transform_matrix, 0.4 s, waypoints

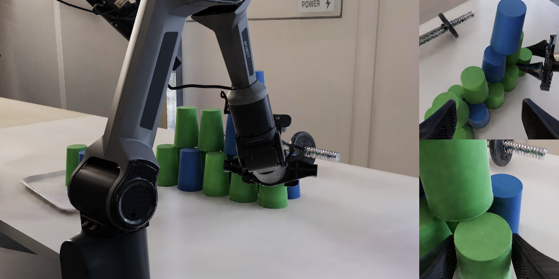R 429 -214 60, 78 45 -44, 50 -87 0, 49. L 352 -18 270, 55 -46 -69, -63 -77 1, 59. Camera -298 -728 321, 71 67 -21, 68 -73 0
right matrix: 0.378 0.495 0.782 0.429 0.215 -0.869 0.446 -0.214 0.900 -0.001 -0.435 0.060; gripper: 0.049
left matrix: 0.539 -0.634 0.554 0.352 -0.433 -0.773 -0.463 -0.018 0.722 0.009 -0.692 0.270; gripper: 0.059

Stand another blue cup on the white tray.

right matrix: 0.377 0.495 0.783 0.429 0.214 -0.869 0.446 -0.214 0.901 -0.001 -0.434 0.060; gripper: 0.045
left matrix: 0.496 -0.666 0.557 0.415 -0.440 -0.746 -0.500 -0.111 0.748 0.003 -0.663 0.292; gripper: 0.060
